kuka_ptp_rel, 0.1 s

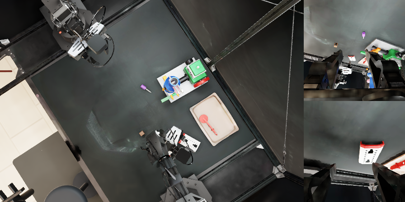R joints -6 12 28 -22 84 157, 98 -237 60, 29 -55 -78, 89 46 1, 67. L joints 7 -49 48 3 57 -13, 39 237 216, 8 -58 -81, 94 31 -13, 44. Camera 92 -31 1059, 2 3 -100, 84 -55 0

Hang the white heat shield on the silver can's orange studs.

R: PTP_REL {A1 0.00, A2 0.11, A3 0.05, A4 0.01, A5 -0.02, A6 0.05}
R: GRIP(67.2)
L: PTP_REL {A1 0.36, A2 -0.63, A3 0.52, A4 -0.54, A5 -0.14, A6 2.39}
L: GRIP(45.2)
